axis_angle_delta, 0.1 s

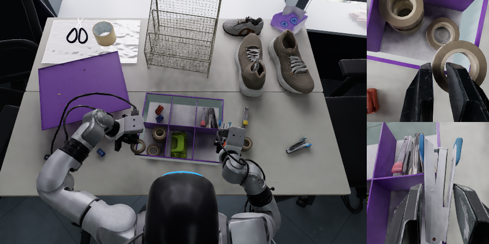R 295 -132 89, 82 3 -58, -11 -97 -21, 25. L 278 153 88, 0 -50 -87, -99 -11 6, 11. Camera -2 7 851, 41 -1 -91, 1 -100 1

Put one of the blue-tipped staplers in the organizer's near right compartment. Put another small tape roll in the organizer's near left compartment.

right position: -1.4 2.9 -0.4; rotation: 0.74 -0.07 0.66 2.1; gripper: 0.0
left position: 0.5 -2.6 0.3; rotation: 0.04 0.03 1.00 2.1; gripper: 0.0
